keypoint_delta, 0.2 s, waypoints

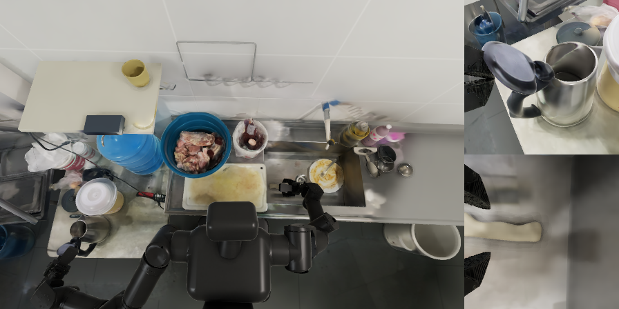R 329 1566 249, -30 94 19, 7 -18 98, 59. L -851 1242 -155, -42 87 26, 74 49 -46, 0. Camera 1626, -1 96 30, 100 1 0

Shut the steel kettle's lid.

R500469501502501496503499504 L502473538498500500498499501
